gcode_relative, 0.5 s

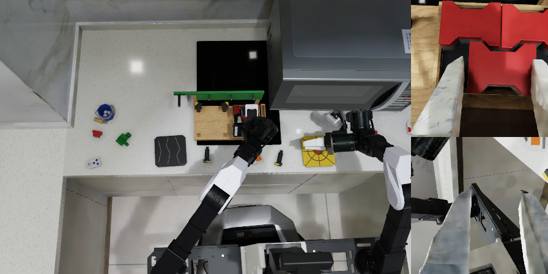R 379 -124 124, 5 93 -36, -1 -36 -93, 35. L 506 58 40, 76 -1 -64, -2 -100 0, 43. Camera 59 219 1336, 28 -1 -96, -3 -100 0

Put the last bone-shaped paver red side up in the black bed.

T1 G91 G1 X0.0 Y0.0 Z0.0 A0.0 B0.0 C0.0 S36.1
T2 G91 G1 X3.1 Y-1.7 Z-7.6 A-0.1 B-0.2 C0.0 S0.0
